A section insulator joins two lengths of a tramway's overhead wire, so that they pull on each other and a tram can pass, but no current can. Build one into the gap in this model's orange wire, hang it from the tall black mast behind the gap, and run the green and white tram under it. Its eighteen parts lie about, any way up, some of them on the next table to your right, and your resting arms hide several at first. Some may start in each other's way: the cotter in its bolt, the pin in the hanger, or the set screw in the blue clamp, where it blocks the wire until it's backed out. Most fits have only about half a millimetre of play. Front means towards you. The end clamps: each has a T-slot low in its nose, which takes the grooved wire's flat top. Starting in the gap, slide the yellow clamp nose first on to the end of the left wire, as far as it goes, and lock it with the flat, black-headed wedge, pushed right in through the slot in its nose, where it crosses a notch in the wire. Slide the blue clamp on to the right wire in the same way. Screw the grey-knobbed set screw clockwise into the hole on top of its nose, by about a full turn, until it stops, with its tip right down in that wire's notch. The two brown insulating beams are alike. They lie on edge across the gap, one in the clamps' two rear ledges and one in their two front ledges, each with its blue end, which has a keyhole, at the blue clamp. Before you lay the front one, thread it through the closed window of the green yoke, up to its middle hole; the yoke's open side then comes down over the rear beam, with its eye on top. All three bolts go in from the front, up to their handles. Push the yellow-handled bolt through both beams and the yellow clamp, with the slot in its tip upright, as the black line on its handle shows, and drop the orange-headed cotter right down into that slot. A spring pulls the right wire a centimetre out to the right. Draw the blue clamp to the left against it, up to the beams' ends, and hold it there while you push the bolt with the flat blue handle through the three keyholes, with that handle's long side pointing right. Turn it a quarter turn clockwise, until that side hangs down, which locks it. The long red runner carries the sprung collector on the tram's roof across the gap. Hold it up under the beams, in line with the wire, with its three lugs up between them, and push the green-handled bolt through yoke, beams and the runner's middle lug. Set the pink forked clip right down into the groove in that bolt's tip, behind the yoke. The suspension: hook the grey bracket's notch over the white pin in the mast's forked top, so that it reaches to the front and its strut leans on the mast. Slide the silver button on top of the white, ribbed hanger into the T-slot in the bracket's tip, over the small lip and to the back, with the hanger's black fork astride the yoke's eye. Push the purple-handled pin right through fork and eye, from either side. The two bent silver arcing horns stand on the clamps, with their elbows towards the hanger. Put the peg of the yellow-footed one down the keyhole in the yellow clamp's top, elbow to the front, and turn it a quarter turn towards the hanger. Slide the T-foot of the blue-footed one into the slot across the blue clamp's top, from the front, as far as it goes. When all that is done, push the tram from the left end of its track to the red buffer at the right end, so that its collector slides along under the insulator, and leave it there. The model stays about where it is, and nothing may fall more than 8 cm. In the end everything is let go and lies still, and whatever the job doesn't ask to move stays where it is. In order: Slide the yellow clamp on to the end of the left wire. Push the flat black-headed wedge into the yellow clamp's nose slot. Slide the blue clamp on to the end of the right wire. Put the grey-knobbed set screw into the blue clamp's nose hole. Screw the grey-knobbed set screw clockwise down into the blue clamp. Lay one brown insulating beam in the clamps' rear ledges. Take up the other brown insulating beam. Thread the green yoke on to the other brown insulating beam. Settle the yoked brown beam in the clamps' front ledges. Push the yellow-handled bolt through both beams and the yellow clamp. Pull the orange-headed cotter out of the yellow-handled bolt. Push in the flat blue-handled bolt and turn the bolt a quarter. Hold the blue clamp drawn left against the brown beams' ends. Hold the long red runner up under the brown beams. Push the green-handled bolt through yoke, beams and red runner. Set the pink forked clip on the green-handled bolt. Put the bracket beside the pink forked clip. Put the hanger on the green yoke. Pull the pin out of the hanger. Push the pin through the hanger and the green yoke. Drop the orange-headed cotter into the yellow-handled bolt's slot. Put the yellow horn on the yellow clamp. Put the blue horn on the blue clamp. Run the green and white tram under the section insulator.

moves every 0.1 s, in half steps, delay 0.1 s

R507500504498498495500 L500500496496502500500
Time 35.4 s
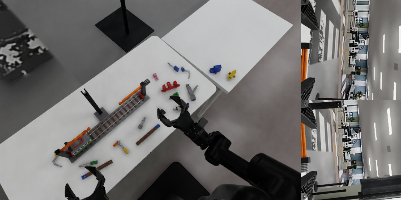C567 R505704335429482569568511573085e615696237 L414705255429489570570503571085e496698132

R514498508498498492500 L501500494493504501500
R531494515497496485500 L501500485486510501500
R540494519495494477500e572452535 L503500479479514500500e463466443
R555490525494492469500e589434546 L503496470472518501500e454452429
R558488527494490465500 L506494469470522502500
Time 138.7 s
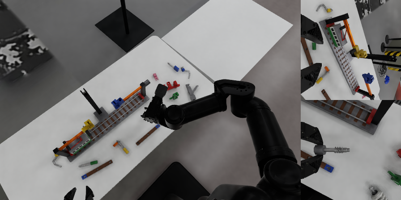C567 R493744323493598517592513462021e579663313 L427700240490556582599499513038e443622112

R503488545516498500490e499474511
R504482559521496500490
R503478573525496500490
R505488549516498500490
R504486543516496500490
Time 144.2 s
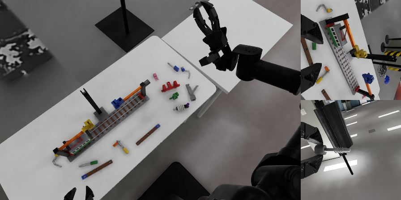C567 R543636408447445565555420477021e625636304 L427700240490556582599499513038e443622112

R510556485518504467490
R506562485518504467490
R496566482518502467490
R490572481518502467490
R489548487511500481490
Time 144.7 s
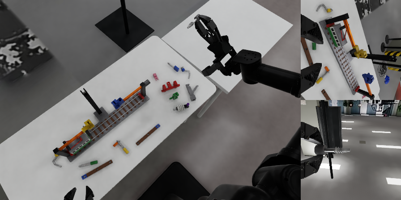C567 R544650403434452557529413460021e626637303 L427700240490556582599499513038e443622112

R483546486510500482490
R474552481515498476490
R474552481512498479490
R473550483512498482490
R465554476513496480490
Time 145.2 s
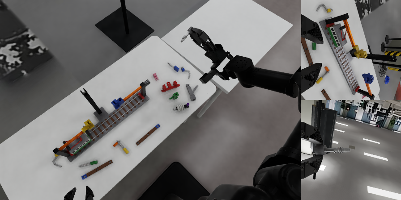C567 R538661399425458551514414450021e622638306 L427700240490556582599499513038e443622112

R459556475512496479490
R459550475513496480490
R452550471515494481490
R450552470515494481490
R448548469514494483490
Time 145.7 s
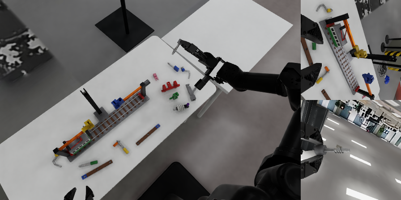C567 R527673392416465543502420439021e617640309 L427700240490556582599499513038e443622112

R447544468516492484490
R445542467516492484490
R468528480510496490490
R466524479510496490490
R452528471514492487490
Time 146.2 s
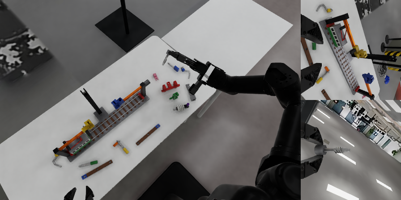C567 R515682385410471534496429430021e609643313 L427700240490556582599499513038e443622112

R439534462515490485490
R464524478510494490490
R465520476511494492490
R453522470516494491490
R438526459518490487490
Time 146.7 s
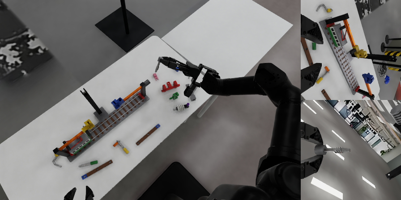C567 R504687378406476524495439421021e603645315 L427700240490556582599499513038e443622112

R462518474512494491490
R464514478513494493490
R453514470516492491490
R439518457519488490490
R463510475513494493490
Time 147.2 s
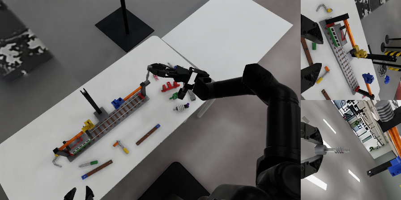C567 R491692369403482514497451413021e595647317 L427700240490556582599499513038e443622112

R462510474513494493490
R453512465518490492490
R438512455521488491490
R443510458523488492490
R445508454524488493490
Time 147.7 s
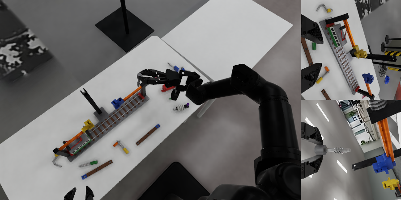C567 R479695359401487503502465406021e587647318 L427700240490556582599499513038e443622112

R450506459522490494490
R451506457522488494490
R447506455523488495490
R451504460523488495490
R459506466519490494490
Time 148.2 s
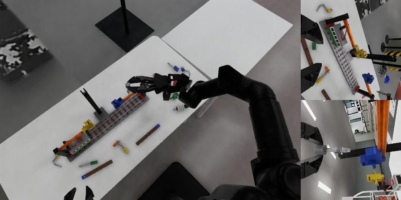C567 R467696349401492492510483402021e577647319 L427700240490556582599499513038e443622112

R467506477515492497490
R470508479513494498490
R475508484511496497490
R487506491506498497490
R489504496505498498490
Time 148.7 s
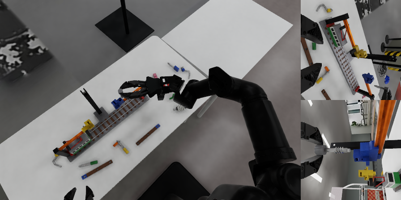C567 R458698341401498483517496401021e569647318 L427700240490556582599499513038e443622112

R488506498
R485508494504498500490
R489508496505498498490
R489504499
R492508502
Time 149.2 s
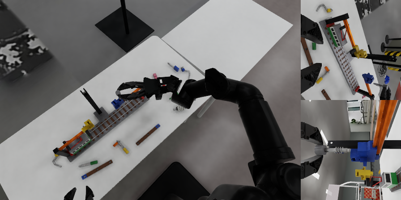C567 R455699340402499482518499402021e566648317 L427700240490556582599499513038e443622112

R494510506
R498508504
hold
hold
hold
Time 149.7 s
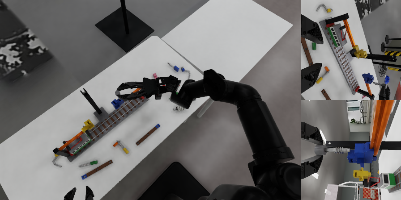C567 R455701340402500482518500402021e565649317 L427700240490556582599499513038e443622112

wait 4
R497502501
R497504501500498500490
R498506499
R498508499
R499510497499498502490
R498510499
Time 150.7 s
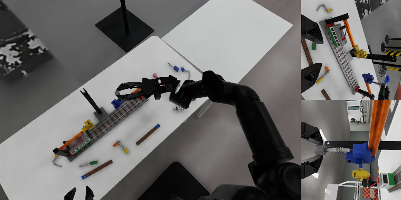C567 R454702340402499481519500402021e564651316 L427700240490556582599499513038e443622112

R499510502
R500510500
R500510500
R500510500
R500508500
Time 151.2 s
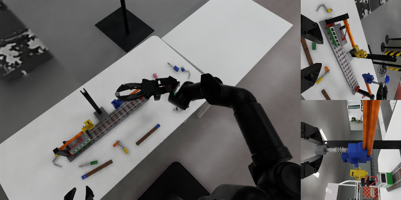C567 R454704340402499480520499402021e563654315 L427700240490556582599499513038e443622112

R500508500
R500504500
hold
hold
hold
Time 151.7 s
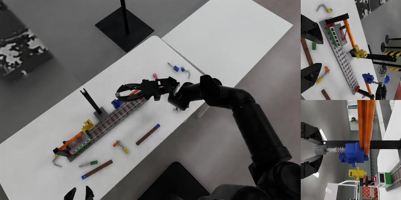C567 R454706340402499480520499402021e563656314 L427700240490556582599499513038e443622112

R501502498
R503506499501502503490
R503512499
R501516498
R501512498
R500512500
R500514500
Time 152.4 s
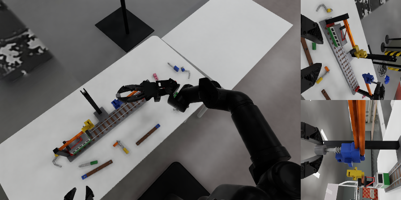C567 R454708340402498481519500402021e562659313 L427700240490556582599499513038e443622112

R500512500
R500508500
R500504500
hold
hold
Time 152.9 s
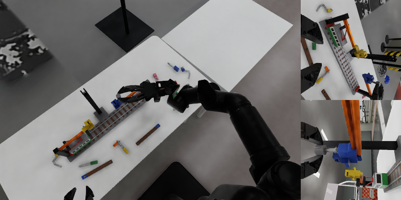C567 R454710340402497481519500402021e561660313 L427700240490556582599499513038e443622112

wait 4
R499500502499514497490
R496498503497530496490
R503500499497536496490
R505500498499536497490
R505500498500536500490
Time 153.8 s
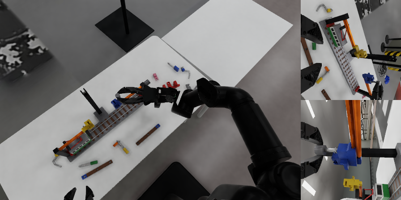C567 R453710341400499502498499400021e561654315 L427700240490556582599499513038e443622112

R504500500500534500490
R504500500500534500490
R504500500501536498490e470488493
R504500500501536498490e474492493
R502498501500536500490
